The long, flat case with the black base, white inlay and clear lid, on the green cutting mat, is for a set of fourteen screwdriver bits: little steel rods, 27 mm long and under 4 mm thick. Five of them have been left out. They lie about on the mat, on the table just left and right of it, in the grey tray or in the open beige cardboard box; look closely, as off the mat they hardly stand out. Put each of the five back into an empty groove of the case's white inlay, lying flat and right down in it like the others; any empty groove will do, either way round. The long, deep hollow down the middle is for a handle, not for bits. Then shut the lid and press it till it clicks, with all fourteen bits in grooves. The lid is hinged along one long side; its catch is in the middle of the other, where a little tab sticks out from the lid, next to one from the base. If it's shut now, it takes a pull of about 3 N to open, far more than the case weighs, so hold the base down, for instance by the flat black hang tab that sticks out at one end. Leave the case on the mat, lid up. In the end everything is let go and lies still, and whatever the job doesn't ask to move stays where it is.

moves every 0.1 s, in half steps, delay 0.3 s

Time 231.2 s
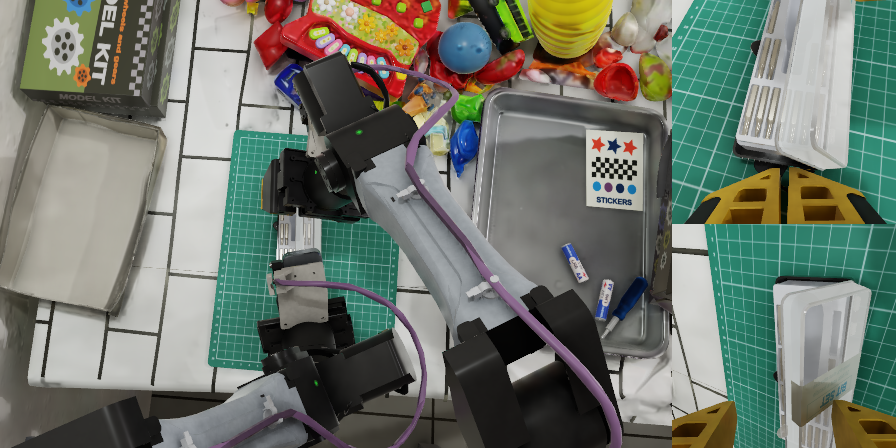C577 R490698302458591500591542499045 L492709279486568572598501517000

R489502511501508496500 L498518484490502501500
R492502517503508495500 L498518484490502501500
R490506515503508495500 L498518484490502501500
R488508516503506497500 L498518484490502501500
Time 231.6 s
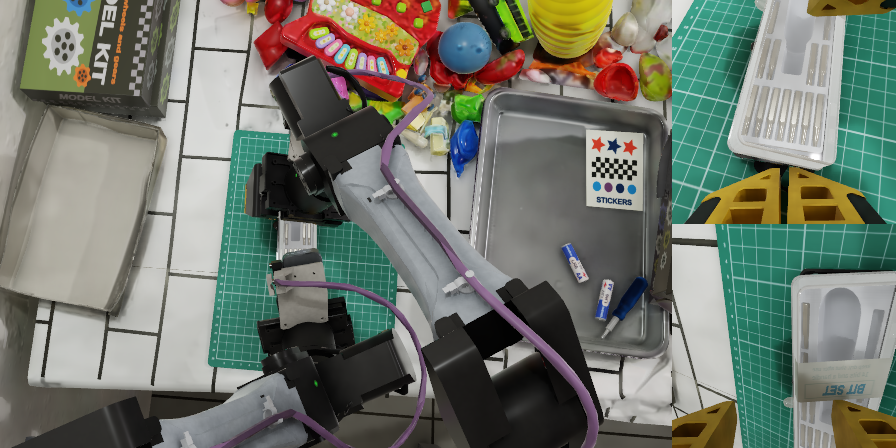C577 R486700301459591497591541498045 L492709279487568572598501517000

R488512516503506497500 L498518484490502501500
R486516516503506497500 L498518484490502501500
R488516516503504497500 L498518484490502501500
R488518516503504497500 L498518484490502501500
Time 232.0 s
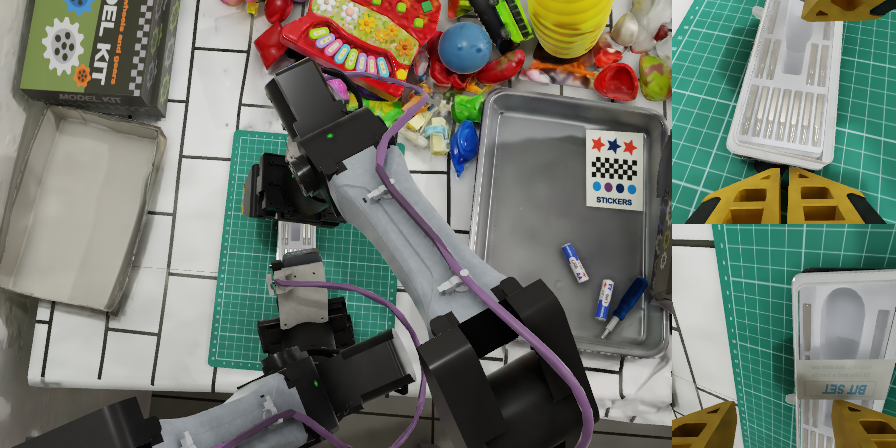C577 R485701301460591498591540496045 L492709279487568572598501517000

R490520515503504497500 L498518484490502501500
R493514514503504497500 L498518484490502501500
R496506516503506497500 L498518486490502501500
R496506516503506497500 L498518486490502501500
